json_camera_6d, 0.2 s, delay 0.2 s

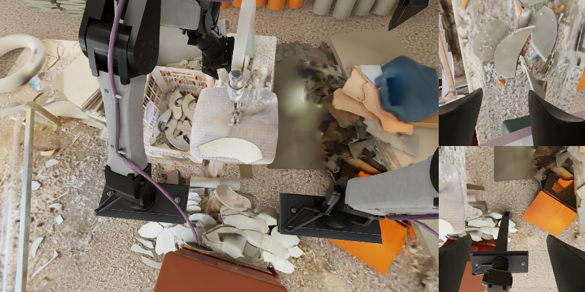R 319 -196 338, 10 -10 99, 99 8 -10, 85. L 17 -240 732, 41 14 90, 91 3 -42, 52. Camera 1073, -5 -39 -92
{"right": {"position": [0.319, -0.196, 0.338], "rotation": [0.072, -0.992, -0.105, 0.992, 0.082, -0.096], "gripper": 0.085}, "left": {"position": [0.017, -0.240, 0.732], "rotation": [0.082, -0.990, 0.115, 0.907, 0.026, -0.420], "gripper": 0.052}}

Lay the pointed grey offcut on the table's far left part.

{"right": {"position": [0.319, -0.201, 0.346], "rotation": [0.086, -0.993, -0.086, 0.993, 0.092, -0.070], "gripper": 0.086}, "left": {"position": [0.018, -0.243, 0.730], "rotation": [0.083, -0.991, 0.104, 0.905, 0.032, -0.424], "gripper": 0.051}}
